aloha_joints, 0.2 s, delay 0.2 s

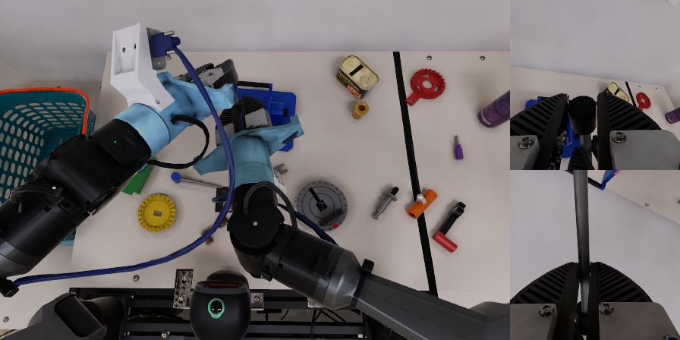R joints 63 90 -67 -72 52 -106, 347 4 245, 89 13 -44, -28 91 -30, 9. L joints -40 78 -68 25 22 -61, 376 34 301, 79 -43 -43, -20 -85 48, 24. Camera 109 -27 685, 29 1 -96, 1 -100 -1
[-0.694, 1.369, -1.190, 0.441, 0.391, -1.059, 0.26, 1.103, 1.577, -1.173, -1.258, 0.909, -1.845, 0.10]

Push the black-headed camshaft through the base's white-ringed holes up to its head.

[-0.694, 1.370, -1.188, 0.442, 0.390, -1.059, 0.00, 1.104, 1.577, -1.174, -1.258, 0.909, -1.845, 0.26]
